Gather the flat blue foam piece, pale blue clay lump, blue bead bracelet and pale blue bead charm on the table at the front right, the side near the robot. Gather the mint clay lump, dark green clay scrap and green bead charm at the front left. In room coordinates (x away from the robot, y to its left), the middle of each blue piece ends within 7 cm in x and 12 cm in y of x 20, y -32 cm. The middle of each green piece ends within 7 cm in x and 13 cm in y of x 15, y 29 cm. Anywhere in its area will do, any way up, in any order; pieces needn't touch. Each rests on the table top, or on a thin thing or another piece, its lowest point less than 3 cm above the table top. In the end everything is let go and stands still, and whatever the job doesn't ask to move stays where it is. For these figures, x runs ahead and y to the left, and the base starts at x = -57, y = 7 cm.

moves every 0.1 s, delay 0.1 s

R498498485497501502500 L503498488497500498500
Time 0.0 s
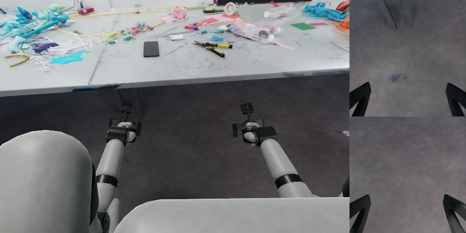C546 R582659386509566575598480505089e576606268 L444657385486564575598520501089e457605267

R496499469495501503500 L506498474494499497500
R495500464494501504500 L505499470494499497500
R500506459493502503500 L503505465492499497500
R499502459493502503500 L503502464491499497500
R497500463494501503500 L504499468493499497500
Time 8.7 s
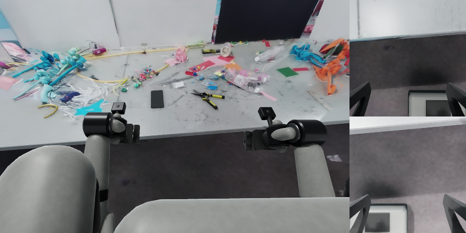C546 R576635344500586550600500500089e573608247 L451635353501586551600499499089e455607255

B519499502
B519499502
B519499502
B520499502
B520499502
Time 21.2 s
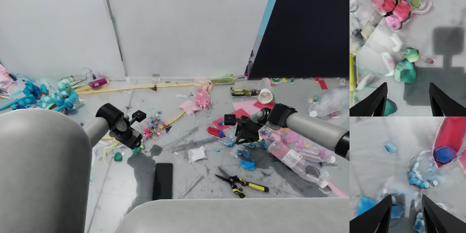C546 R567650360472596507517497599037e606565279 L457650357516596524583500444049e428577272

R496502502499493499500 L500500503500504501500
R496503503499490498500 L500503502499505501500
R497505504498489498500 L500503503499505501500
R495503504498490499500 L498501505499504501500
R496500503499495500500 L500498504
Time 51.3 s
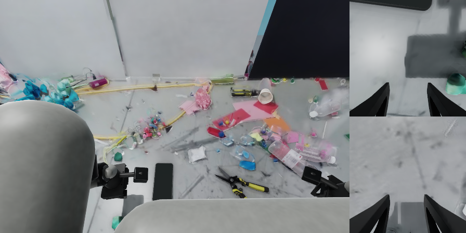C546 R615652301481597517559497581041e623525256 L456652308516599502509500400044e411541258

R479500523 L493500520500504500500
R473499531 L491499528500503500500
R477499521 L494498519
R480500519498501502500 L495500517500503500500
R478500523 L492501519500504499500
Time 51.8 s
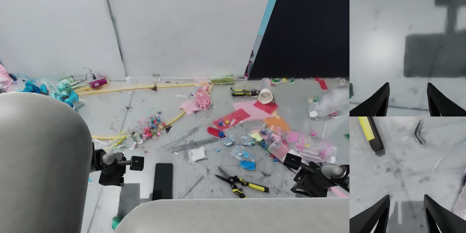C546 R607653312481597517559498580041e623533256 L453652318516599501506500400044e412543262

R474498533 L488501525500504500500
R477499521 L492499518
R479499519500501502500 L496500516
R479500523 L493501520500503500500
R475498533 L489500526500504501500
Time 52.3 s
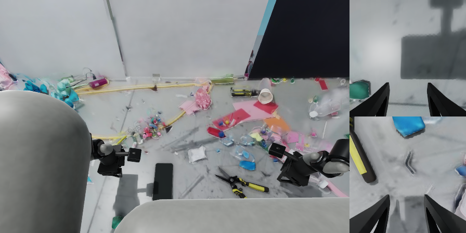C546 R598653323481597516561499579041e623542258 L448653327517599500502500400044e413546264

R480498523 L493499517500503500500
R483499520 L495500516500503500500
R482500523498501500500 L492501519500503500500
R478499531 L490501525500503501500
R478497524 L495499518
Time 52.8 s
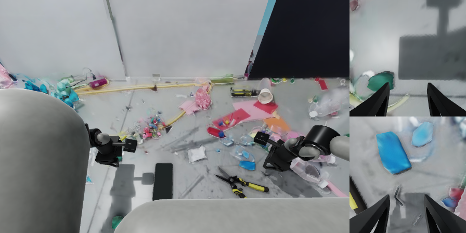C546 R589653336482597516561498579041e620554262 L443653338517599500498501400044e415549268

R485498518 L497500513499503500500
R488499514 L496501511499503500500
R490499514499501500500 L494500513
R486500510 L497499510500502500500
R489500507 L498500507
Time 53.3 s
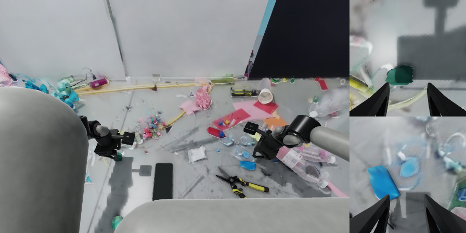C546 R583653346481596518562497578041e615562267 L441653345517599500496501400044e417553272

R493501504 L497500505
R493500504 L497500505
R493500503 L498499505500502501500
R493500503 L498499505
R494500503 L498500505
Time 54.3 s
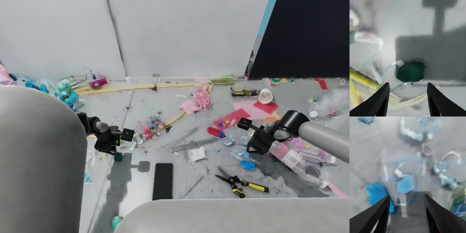C546 R579653351481596519562497578041e612565271 L439653350517599500494501400044e419555274

R498500496
R498500498
hold
hold
hold
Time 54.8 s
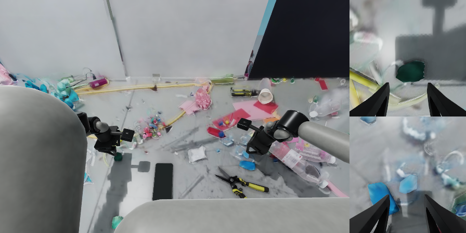C546 R579653351481597517562499578041e612565271 L439653349516599500494501400044e419555274

hold
R501510500499501501505 L499509499500501500519
R501517501499501501505 L499516499500501500519
R500519502 L500519498500500499511
R496513502 L503518494
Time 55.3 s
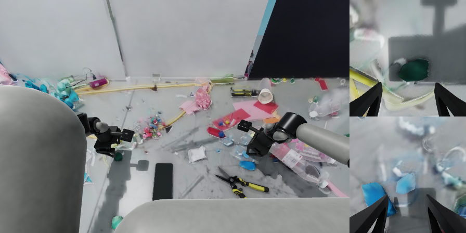C546 R580657351481597516563499577045e610567272 L438656351516599500492501400062e420557275

R497510501 L502515495
R498509500 L501512498
R499510500 L500510499
R498509500 L501510498
R497508500 L501510498
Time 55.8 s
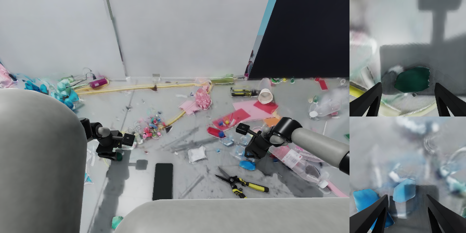C546 R580662352481597516563499577045e608570273 L438661350516599500492501400062e422560276

R497507499 L501510498
R498507499 L501509498
R499504499 L501507498
R499502500 L501504498
L501502498
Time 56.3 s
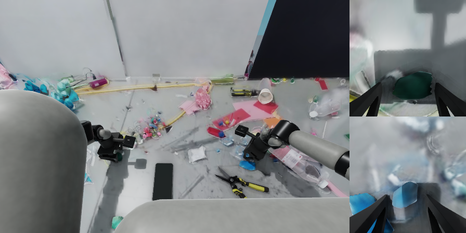C546 R580665351481597516563500577045e607572273 L438664350517599499492501400062e424563276

L500502498
L500502498
L500502498
L500501498
hold
hold
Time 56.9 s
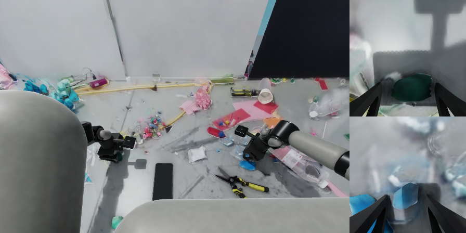C546 R580665351480597516563500578045e607572273 L438665350517599500493501400062e424563276

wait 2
R499500501500501500495 L500500500500500500495
R498501501500501500495 L500501500500500500495
R498501501500501500490 L500500500500500500490
R499501501500500500490 L500500500500500500490
R500500500500500500490 L500499500500500500490
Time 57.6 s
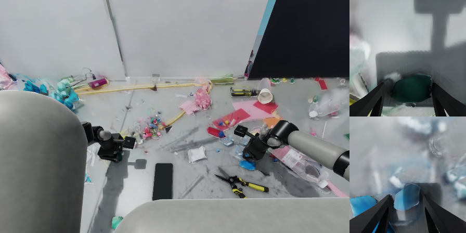C546 R579665352480597516563501577036e606572273 L438665349517599500493501400052e424563276

R501500500500500499490 L500499500500500500490
R501500500500501499490 L500499500500500500490
R500500500500500500490 L500499500500500500490
R500475500500500500490 L500474500500500500490
R501450499500500500495 L500450500500500500495
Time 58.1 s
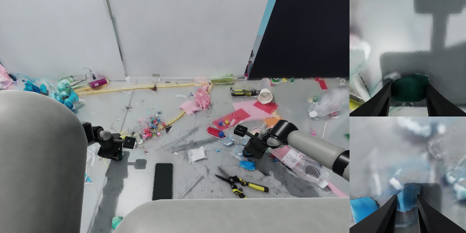C546 R578665351479597516563501577023e607572273 L439664349517599500492501400040e423562276

R500458502501500500490 L496458502500500501495
R506480506502500498495 L488479506501499503495
R506498500500501499495 L494497500499499501505
R501500498500500500495 L500503493
R501499500500500500505 L499502496
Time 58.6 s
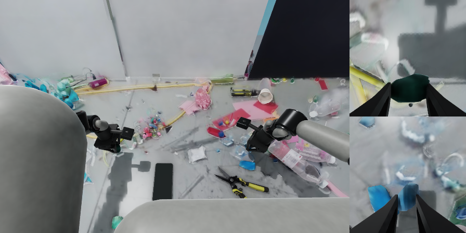C546 R578653352479597516563501578021e611566272 L439652351517599501492503400040e419554274

R501498502 L500500497
R500497502 L500500498
R500498501
R500498501
R499498501
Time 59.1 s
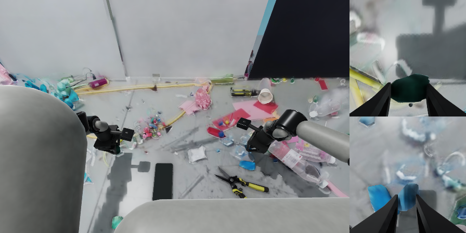C546 R578654351479597516563501577021e611566271 L439653350517599500492501400040e419554274

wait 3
R508499487 L508499488500498500500
R516499475 L516499476500496500500
R523501466500499499500 L520500469500497500500
R525502465 L516501469500497501500
R523501466 L515499470501496501500
R523501467500499499500 L516499470501496501500
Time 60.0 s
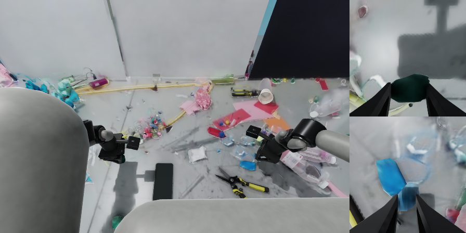C546 R585653339479596516562501578021e618559264 L447653338517599500497500400040e416550269

R523501467 L516500469500496501500
R523500466499499499500 L517500469500496500500
R523499467 L518499470500497500500
R523500467500499499500 L517499470500496500500
R522500466 L518499470500496500500
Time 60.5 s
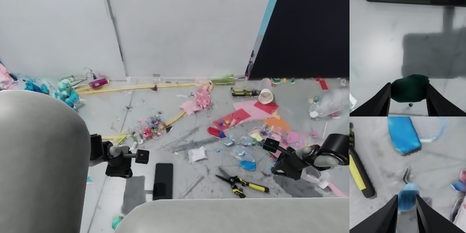C546 R596653325479596516561500579021e623545258 L457653323517599501503500400040e414547265

R521502464499498499500 L518500469500496500500
R521500466 L518500469500497500500
R521499467 L518500469500496501500
R521500466499499500500 L518500470500496501500
R522500466 L519499470501497500500
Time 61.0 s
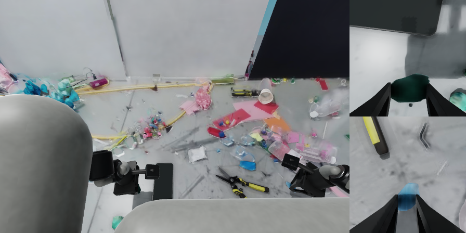C546 R605653309478596515558500581021e624532257 L466653309516599502510500401040e413547261

R524500466 L518499469501497500500
R525500467499499498500 L518500469500496500500
R523502468 L519502469500496500500
R523504468 L520504470500496500500
R521505469 L520505472499497499500e505511501
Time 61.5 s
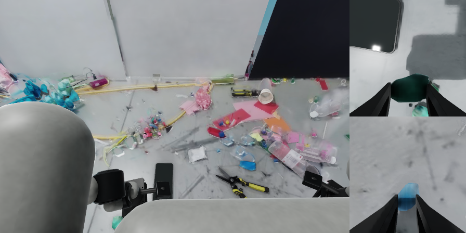C546 R615654294477596515557501582021e623525257 L475653294515599504517501401040e413550259

R514504479500499499500 L516503482e504506504
R508509490 L508507495
R504514494 L501511507504500501500
R504516494 L504513502
R500513497 L505511500
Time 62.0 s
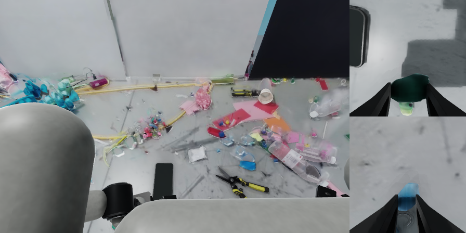C546 R622658286479597513557501582021e623527256 L480658286516599502519499402040e415555259

R501510498 L504508502
R502509498 L503507504e504503505
R501508499 L503506503e504502506
R502507499 L504505501
R502507499 L505504504
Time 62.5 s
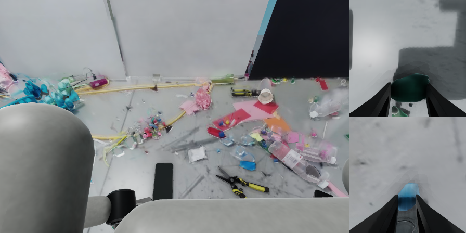C546 R622663285479597513557501582021e624532255 L480663284515599502519499402040e417558260

R501506499 L504504503
R500504499 L503501503
L503499503
L503499503
L503499503
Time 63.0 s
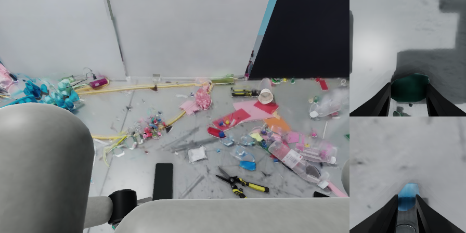C546 R622664284478597514557501582021e624534255 L480664285515599502519499402040e417559260

L503499503
L502499502
L501499502
hold
hold
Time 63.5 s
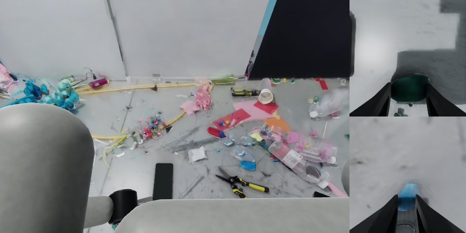C546 R622664284478597514556501583021e624534255 L481664285516599503519500402040e417560260

hold
hold
R500499500500500500528 L500499500500500500520
R501499500500500500528 L500499500500500500520
R498478503500497500519 L500479500500500500514
R494457507500494500500 L500459500
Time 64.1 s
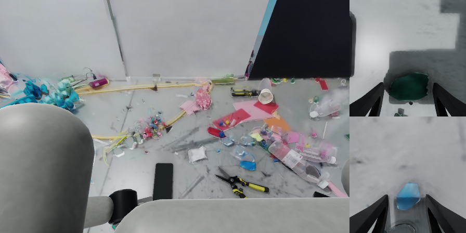C546 R622664284478597513556501583046e624533255 L482663285516599503519500402058e417559260

R487461519500494500500 L497454501
R484478528500495499500 L490462501
R474491527500495501500 L492467498
R468496525499495502500 L494480498e499476505
R473498526499495501500 L495493499e502484508
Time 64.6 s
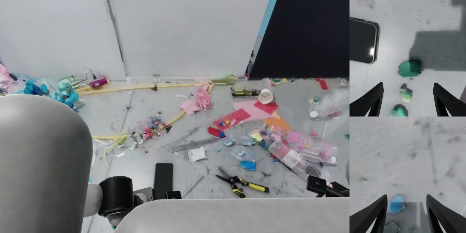C546 R615653294479597513549499587047e622524257 L483645285517598504518500402059e414548260

R471498529499495502500 L495499502
R471499527499495502500 L500497505
R470500527499494502500 L500498501
R470500526499494502500
R470499526499495502500 Le503492507
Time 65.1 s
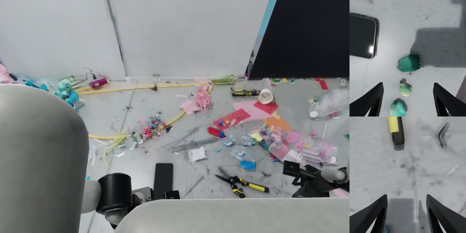C546 R604653309478597511541499591047e624532257 L481645285516599503519500402059e414544261

R470500526499495501500 Le503491508
R469499527499495501500 L499498504
R468499527499495502500 L500498504
R468499527500495503500 L499500497
R471499526500495502500 L499500498
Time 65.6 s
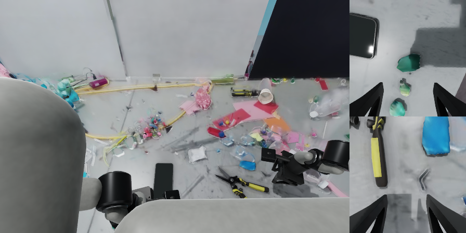C546 R591654322477597508533500594047e623546256 L481644285516599503519500402059e415542263

R480498517499497502500 L500500499e503493507
R486498514499498501500 Le504492508
R489498513499498500500 L500498502
R489499513499498500500 L501498503
R486499509499497501500
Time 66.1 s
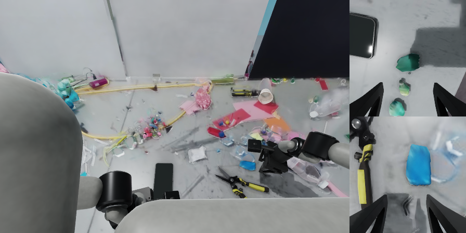C546 R583653332476597508528499596047e621558258 L481644285516599503518500402059e416541265

R491500505
R493499504
R494499504
R493499503498498501500 Le503494505
R493500502 Le503494506
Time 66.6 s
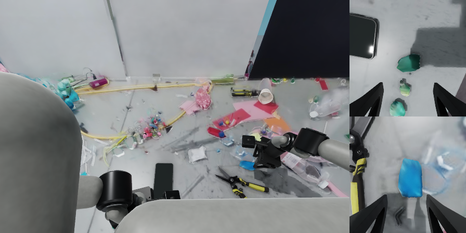C546 R580653336476597508527499596047e618562260 L481644285516599503519500402059e416541265

R494500502 L500498503
R494499500 L500499503
R496499498
R499499497
R499499497
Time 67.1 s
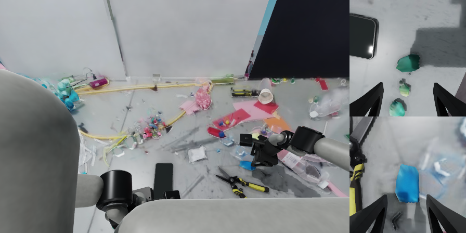C546 R578653338475597508526499597047e617564261 L481644285516599503519500402059e416540266

R499500497
R499500497
R499499498
R499499498
hold
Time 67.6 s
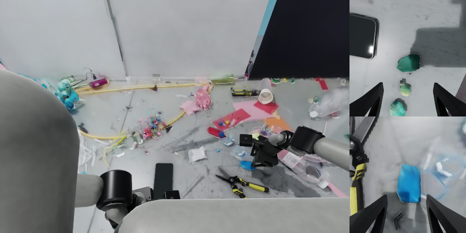C546 R578654337475597506525500597047e617564261 L481644285516599503518500402059e417539267

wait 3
R500509501500500500509
R500517502500500500509
R500519502500500500506
R498514500
R498511500
R499510500
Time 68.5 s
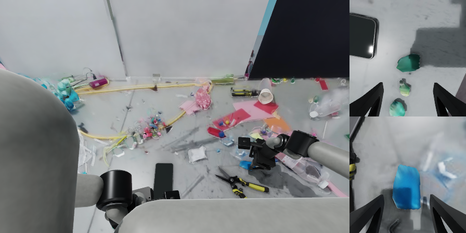C546 R578660338476597506526500597056e615568261 L481644285516599503519500402059e417539267

R499509500
R499508499
R499508499
R499509499
R499508500
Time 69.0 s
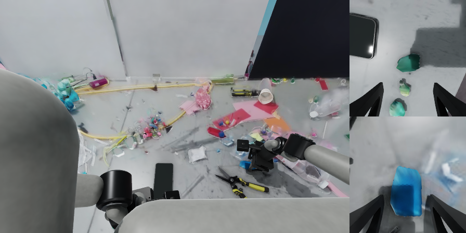C546 R578664338475597506526500597056e613570262 L481644285516599503519500402059e417539267

R499505500
hold
hold
hold
hold
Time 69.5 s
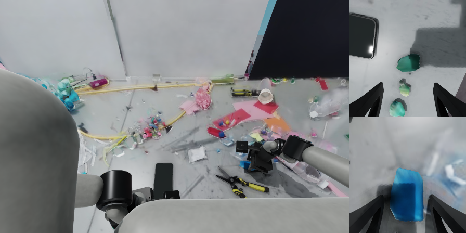C546 R578665338475597506525501597056e613572262 L481644285516599503519500402059e417539267

hold
R500501500500500500495
R500501500500500500495
R501501499500500500490
R501500498500500500490
R501499499500500500490
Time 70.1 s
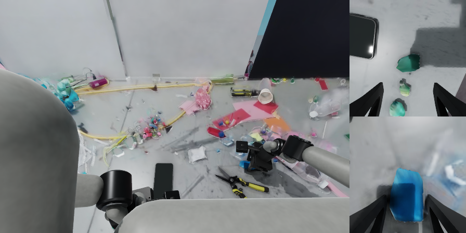C546 R578665338475597506525500597046e613572262 L481644285516599503519500402059e417539267

R500499498500500500490
R500498499500500500490
R500498500500500500490
R499474500500500500490
R499449500500500500495
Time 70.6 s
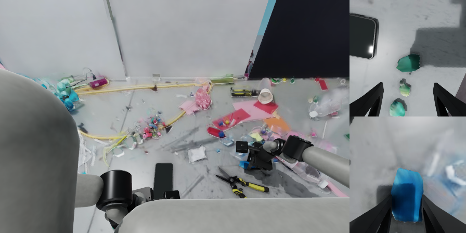C546 R578665337475597505525501597034e613571262 L481644285516599503519500402059e417539267

R501457503501500499495
R507480506502500498495
R504498500500501499505
hold
R500498500
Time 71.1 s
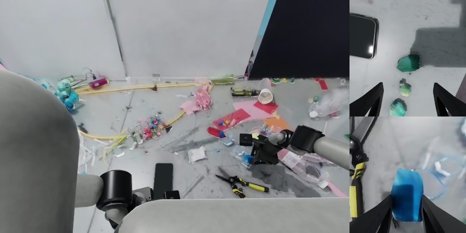C546 R578653337475597506525500597034e617563261 L481644285516599503519500402059e417539267

R500497501
R500497501
R500498501
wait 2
R507499487
R514499473500501500500
R519500467500502499500
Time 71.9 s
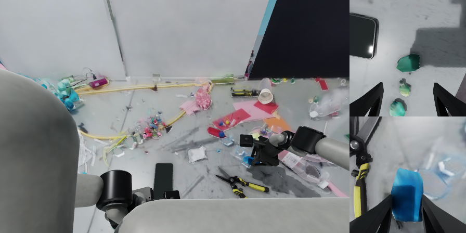C546 R578653334474596506526501597034e618561260 L481644285516599503519500402059e417539267

R520501467
R518499467500501500500
R519499469
R520499469501501499500
R517499467501502499500
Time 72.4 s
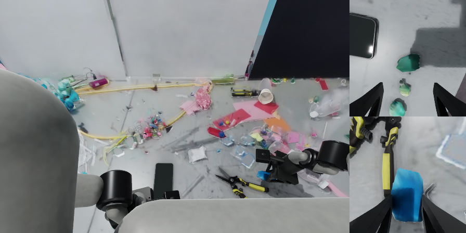C546 R588653319475596507529500596034e624545256 L481644285516599503519500402059e417539267

R516500465
R517499468500501500500
R517498469
R518499468500502499500
R518499468
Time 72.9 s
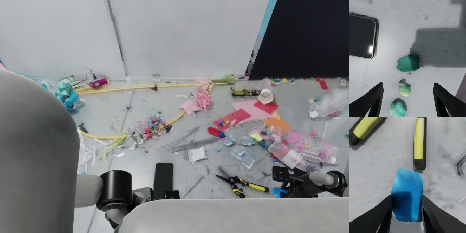C546 R595653303475596508531500595034e624531257 L481644285516599503519500402059e417539267

R518499468500502500500
R518499469
R520502469500502499500
R518504471501502499500
R517505471
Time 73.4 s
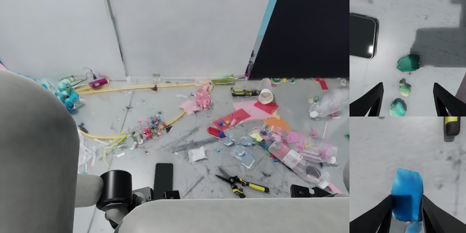C546 R603654287474596509535501594034e622524258 L481644285516599503519500402059e417539267

R511503481
R507508492
R504513497
R503515496
R499512499
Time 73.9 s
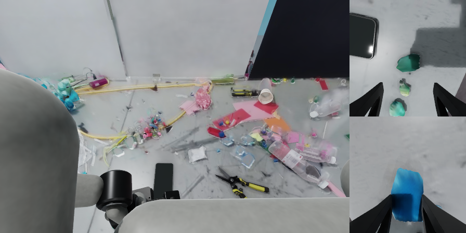C546 R608658279476597508536501593034e622526257 L481644285516599503519500402059e417539267

R501510500
R502508500
R501507500
R501507500
R502507501
